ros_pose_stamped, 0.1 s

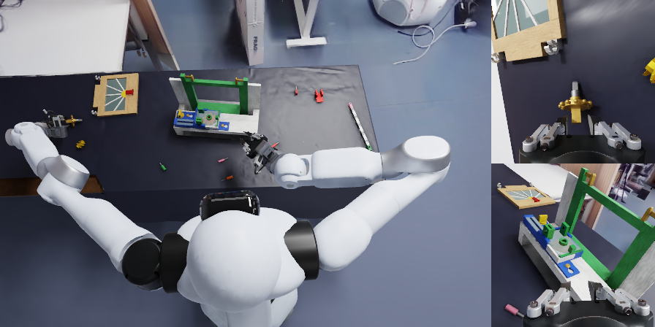R 440 -41 174, 72 43 -54, 64 -71 29, 25. L 648 718 33, 62 7 -79, -79 10 -61, 29. Camera -28 -21 1167, 34 -2 -94, -9 -100 -1
right_pose: {position: {x: 0.4395, y: -0.0408, z: 0.1743}, orientation: {x: -0.791, y: -0.379, z: -0.478, w: 0.044}}
right_gripper: {position: 0.0250}
left_pose: {position: {x: 0.6479, y: 0.7183, z: 0.0334}, orientation: {x: -0.641, y: 0.694, z: -0.193, w: 0.265}}
left_gripper: {position: 0.0294}

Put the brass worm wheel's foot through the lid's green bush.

right_pose: {position: {x: 0.4396, y: -0.0408, z: 0.1744}, orientation: {x: -0.791, y: -0.379, z: -0.478, w: 0.044}}
right_gripper: {position: 0.0251}
left_pose: {position: {x: 0.6490, y: 0.7168, z: 0.0340}, orientation: {x: -0.640, y: 0.695, z: -0.195, w: 0.264}}
left_gripper: {position: 0.0300}
